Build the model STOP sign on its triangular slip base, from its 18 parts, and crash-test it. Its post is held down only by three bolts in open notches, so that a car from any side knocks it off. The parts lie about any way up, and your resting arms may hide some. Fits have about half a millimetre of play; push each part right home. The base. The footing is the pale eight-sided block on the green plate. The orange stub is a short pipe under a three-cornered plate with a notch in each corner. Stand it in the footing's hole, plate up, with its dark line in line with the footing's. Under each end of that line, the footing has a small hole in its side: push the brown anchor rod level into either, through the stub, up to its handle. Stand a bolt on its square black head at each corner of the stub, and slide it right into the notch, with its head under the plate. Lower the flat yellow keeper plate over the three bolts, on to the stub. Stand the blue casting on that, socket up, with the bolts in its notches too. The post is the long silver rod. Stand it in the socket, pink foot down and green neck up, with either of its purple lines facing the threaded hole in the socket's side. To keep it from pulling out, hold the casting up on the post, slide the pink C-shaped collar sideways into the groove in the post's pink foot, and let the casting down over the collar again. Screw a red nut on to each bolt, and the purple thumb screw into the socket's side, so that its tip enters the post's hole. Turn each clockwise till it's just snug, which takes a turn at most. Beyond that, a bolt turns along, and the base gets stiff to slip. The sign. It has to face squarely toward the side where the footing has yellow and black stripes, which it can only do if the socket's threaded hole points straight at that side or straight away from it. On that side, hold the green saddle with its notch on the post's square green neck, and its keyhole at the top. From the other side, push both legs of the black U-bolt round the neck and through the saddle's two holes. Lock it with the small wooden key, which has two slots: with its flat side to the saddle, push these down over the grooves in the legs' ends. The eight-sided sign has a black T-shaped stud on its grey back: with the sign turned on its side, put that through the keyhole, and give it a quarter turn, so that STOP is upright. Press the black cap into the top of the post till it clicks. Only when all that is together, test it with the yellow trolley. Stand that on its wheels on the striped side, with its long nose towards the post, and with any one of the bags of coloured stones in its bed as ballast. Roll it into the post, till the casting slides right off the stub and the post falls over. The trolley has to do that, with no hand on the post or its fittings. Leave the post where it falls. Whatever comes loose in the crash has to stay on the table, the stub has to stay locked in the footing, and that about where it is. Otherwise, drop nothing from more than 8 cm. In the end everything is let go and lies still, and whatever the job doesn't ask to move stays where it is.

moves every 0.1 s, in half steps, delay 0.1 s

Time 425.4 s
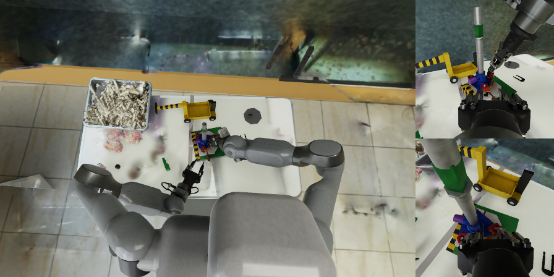C572 R510828359469586539579501561036e605714301 L494817326538543582591499458037e398728281

R517500511503456496500
R514498511501454497500
R514498513502454499500
R510496515504456498500
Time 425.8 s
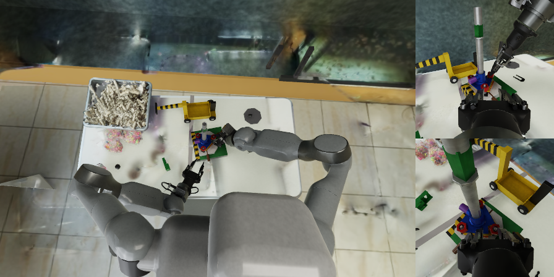C572 R511828359457586527554501584036e606706303 L494817326538543582591499458037e398728281

R508498512504454498500e472464524
R504498512502454499500
R508500512503454496500
R504498512504452498500
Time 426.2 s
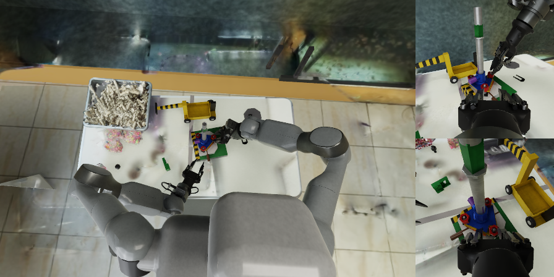C572 R511828360450586511523500597036e601700307 L494817326538543582591499458037e398728281

R504498512502472499500
R505500513501494497500
hold
hold
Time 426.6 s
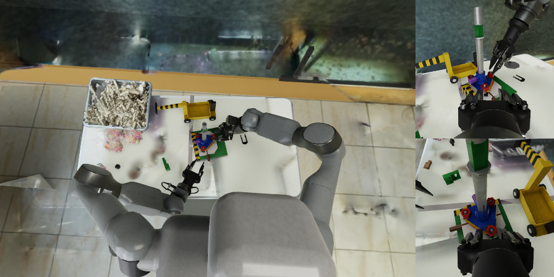C572 R511827361449586504507499600036e597699309 L494817326538543582591499458037e398728281

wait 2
R503506505500518500500
R505512509500536500500
R502516495499522503500
R499518489
